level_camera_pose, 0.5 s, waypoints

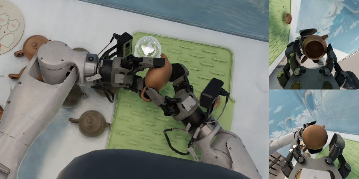R 59 836 225, -63 -26 73, 54 53 65, 106. L 60 840 225, 100 4 -9, 7 -91 41, 85. Camera 1012, 0 97 22, 100 0 0
R515709306437474573554553565106 L515710306600504491507409541085

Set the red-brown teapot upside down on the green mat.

R514709307437474573554553566066 L515710306600504491507409541044
